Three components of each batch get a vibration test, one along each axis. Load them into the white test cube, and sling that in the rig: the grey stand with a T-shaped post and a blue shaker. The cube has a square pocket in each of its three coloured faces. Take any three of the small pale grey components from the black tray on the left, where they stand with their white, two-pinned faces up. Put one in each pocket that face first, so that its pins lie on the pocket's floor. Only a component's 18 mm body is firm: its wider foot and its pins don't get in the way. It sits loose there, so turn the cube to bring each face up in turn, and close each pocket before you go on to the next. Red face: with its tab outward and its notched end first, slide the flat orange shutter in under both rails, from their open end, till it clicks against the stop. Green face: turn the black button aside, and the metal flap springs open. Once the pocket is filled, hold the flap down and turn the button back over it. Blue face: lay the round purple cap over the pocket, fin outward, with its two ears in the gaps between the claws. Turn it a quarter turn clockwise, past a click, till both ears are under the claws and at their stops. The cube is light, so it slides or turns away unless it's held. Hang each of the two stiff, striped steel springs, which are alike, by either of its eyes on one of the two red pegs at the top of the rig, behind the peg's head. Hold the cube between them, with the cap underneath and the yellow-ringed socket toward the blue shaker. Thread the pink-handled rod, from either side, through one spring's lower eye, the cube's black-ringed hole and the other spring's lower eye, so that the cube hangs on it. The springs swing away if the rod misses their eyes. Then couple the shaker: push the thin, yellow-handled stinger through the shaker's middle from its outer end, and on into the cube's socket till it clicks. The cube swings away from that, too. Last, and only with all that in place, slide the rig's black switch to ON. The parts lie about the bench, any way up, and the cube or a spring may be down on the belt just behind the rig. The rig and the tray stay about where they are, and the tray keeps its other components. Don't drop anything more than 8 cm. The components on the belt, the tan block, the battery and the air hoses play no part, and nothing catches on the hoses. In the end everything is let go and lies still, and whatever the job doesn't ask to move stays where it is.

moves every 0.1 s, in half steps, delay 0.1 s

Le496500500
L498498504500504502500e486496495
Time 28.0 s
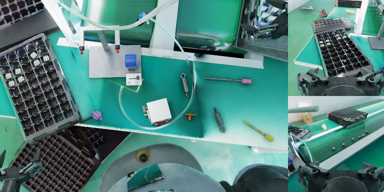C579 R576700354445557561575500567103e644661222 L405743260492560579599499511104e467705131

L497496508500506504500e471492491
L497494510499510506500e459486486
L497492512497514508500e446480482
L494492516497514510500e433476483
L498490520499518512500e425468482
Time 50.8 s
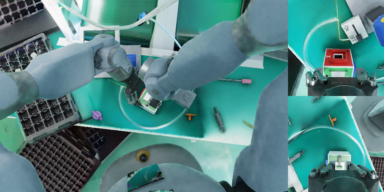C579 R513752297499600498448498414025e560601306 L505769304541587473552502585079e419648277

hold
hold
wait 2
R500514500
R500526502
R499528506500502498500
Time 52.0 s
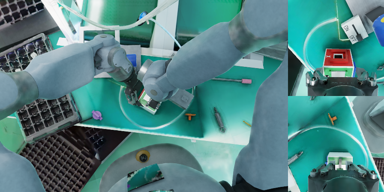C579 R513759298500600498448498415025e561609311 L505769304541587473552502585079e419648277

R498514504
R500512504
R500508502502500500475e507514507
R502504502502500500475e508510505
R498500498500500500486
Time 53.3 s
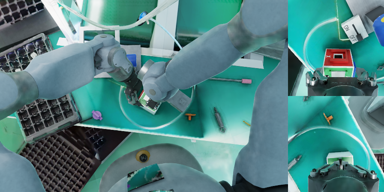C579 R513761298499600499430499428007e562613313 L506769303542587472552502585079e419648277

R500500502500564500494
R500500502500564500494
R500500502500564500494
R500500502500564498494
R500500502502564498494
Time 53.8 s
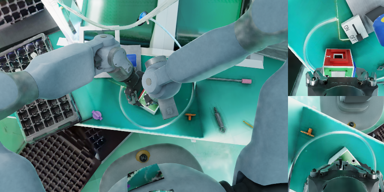C579 R513761297499600499403499476007e567616314 L506769303542587472552502585079e419648277

R500500502502564500494
R500500500500564500494e540534506
R500500500500564500494
R500500500500564500494
R500500500500544500494
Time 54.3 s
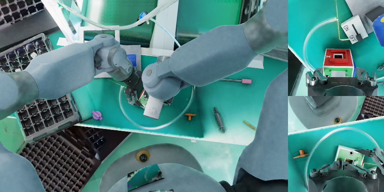C579 R512761297499600500410499543007e575624315 L506769304542587473552502585079e419648277

R500500500500526500494
R500500500500512500494e494494499
Re490488499
hold
hold
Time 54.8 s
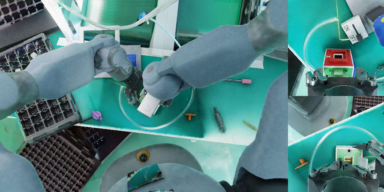C579 R511761297499600500415499553007e576625316 L505769303541587472552502585079e419648277

hold
R500500500500500500514 L500500500500500500525
R500500500500500500514 L500500500500500500525
R500500500500500500511 L500500500500500500519
L500500500500500500506
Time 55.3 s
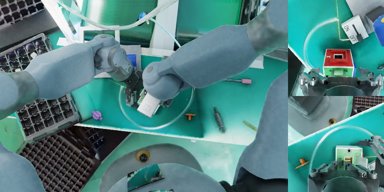C579 R512761297499600500415499552019e577624315 L505769303541587472552502585102e419648277

hold
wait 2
R502474504502498500500
R503446506
R510454521510488501500 L489472507
R514472538516480502500e500446478 L476446514e468484481
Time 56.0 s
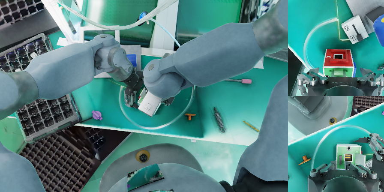C579 R512755299499600503414498550019e578620313 L505768303541587472552503585103e418647276

R516488522508488499500e491460485 L484454518e468494481
R519496532512484499500 L478468516504492496500
R526504545518476500500 L464468514508488497500
R532508543518476498507 L443480522514480497500
R528512541519476496507e481480494 L440496518516476498500
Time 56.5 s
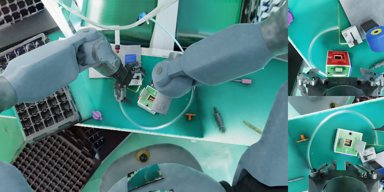C579 R517753309497599516406492533020e578612310 L496759309544587480545498589103e409644270

R519510526512484497505e478484498 L453504503508482499500
R518512524510486497500 L459500506508484499487
R519516532513484495500 L446500517510480499487
R521518530513484495500 L434502517510478501490
R521522532515484495500 L438502518508480503483
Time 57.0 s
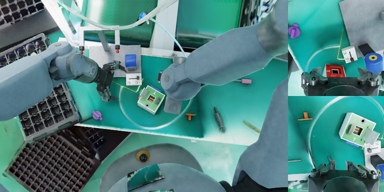C579 R523757319496595530401492514026e573610310 L479760313547589500525487596091e395641257

R521524532515484495500 L436502518506482503486
R521526530513484493500 L431502521508480503490e477484467
R514516520507492495500 L459500512506488503500e488484481
R514522520508492497505 L461500510502490504486
R515530530513486495505 L446502517504484504486
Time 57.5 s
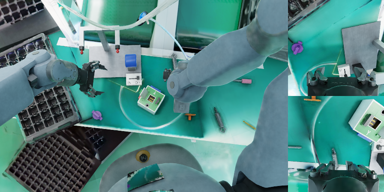C579 R527762325496592539400494502026e567612312 L466760316544589509513484598075e390639250

R523538529513484493500 L427502525504480504491
R512522521508490497500 L454500513502488502500
R511514509502496496500 L456500518502488502486
R503510510504496498500 L442502520502484504486
R505514511504496498500e507520509 L425504524501482506490
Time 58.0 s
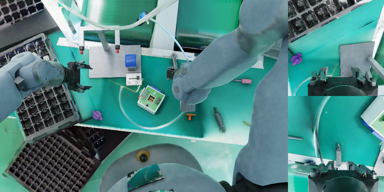C579 R530768331495589545400498493030e563616314 L453761320539591516501482598056e386639245

R505510507e514518505 L456500518502488504500e500488496
R502504502 L454500517500488504486e502486500
L442500520498486504486
L425502526497482506491
L452500517500490504500
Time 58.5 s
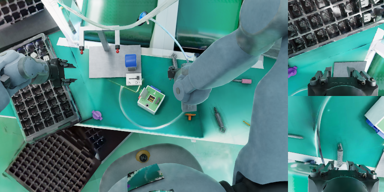C579 R531769332495588546400499491030e564619315 L436763325532593520487484598038e385637243

Re522510502 L454500517498490504486
Re526512503 L440502520496486504486
L425504526495484506491
L452504515496490504500
L454504515496488504500
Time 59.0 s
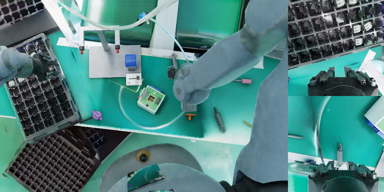C579 R531769332495588546400499491030e567620315 L422763329527594520478486597025e386638243

L442504516492486503500
Re520510502 L425506522491484505500e516496524
Re526512501 L450504519496490504500e512494519
L456500516494492503500
L456498516492490503500
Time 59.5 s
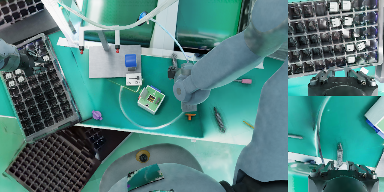C579 R531769332495588546400499491030e570621315 L410764332523596515469493595025e388638247

L454502517492490503500
L463504512492492501500
Re524512500 L469502511494494501500
Re528514501 L473502509496496502500
L483502508
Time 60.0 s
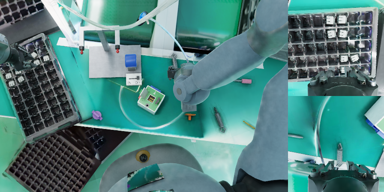C579 R531769332495588546400499491030e573623315 L401764335520597509463499593025e391640251

L487502505498496502500
L489502505
Re520512500 L489502505496498500500
Re526514499 L488502503
L487500507498496500500
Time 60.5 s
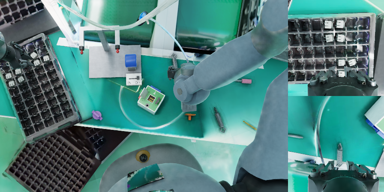C579 R531769332495588546400499491030e576624315 L398765335520598507461501592025e392641253

L489500505
L496500504
Re510506499
Re510506499
hold
